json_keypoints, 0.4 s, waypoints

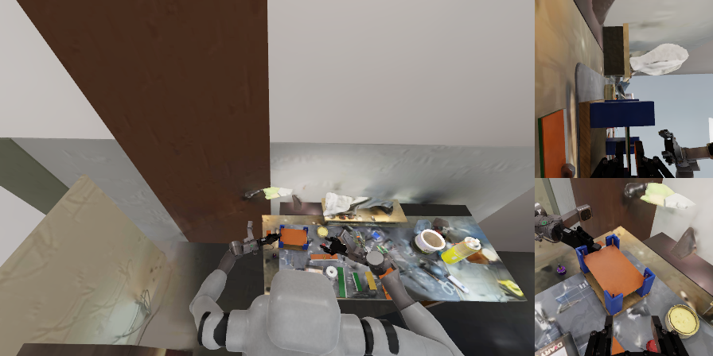R 402 -200 158, 53 67 -52, 79 -61 3, 44. L 483 29 54, 37 -93 1, -1 1 100, 13. Camera -63 66 1197, 65 3 -76, 4 -100 -1
{"right": {"points": [338.5, -279.8, 220.1, 376.9, -180.1, 156.6, 427.9, -219.3, 158.7]}, "left": {"points": [437.8, 140.3, 52.1, 482.6, 29.2, 69.9, 483.0, 28.9, 37.1]}}

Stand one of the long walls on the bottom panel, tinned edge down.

{"right": {"points": [333.3, -299.2, 212.3, 343.6, -208.7, 127.8, 404.0, -224.8, 142.3]}, "left": {"points": [434.0, 178.8, 75.7, 479.1, 67.7, 92.8, 479.4, 67.6, 60.2]}}
